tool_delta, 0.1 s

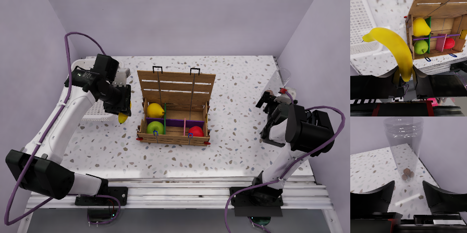R 458 779 537, 33 13 93, 94 2 -34, 86. L -193 646 391, 18 92 35, 98 -14 -14, 35. Camera 850, 0 87 50, 100 0 0

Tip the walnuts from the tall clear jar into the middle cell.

R500500500500500500501 L487529513512497475484
